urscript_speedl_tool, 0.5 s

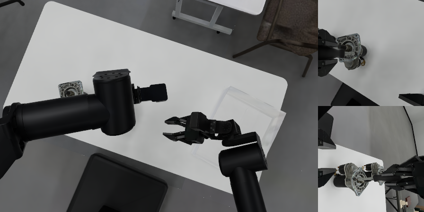R 29 870 12, -86 50 5, 16 17 97, 35. L -118 834 95, -9 100 2, 14 4 -99, 23. Camera 1156, 0 99 10, 100 0 0

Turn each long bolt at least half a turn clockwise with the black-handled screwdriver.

speedl(in_tool([0.000, 0.000, 0.000, 0.00, 0.00, 0.00]), a=5) # right
rq_move(171) # right
speedl(in_tool([0.006, 0.003, 0.035, 0.00, -0.01, 0.01]), a=5) # left
rq_move(255) # left
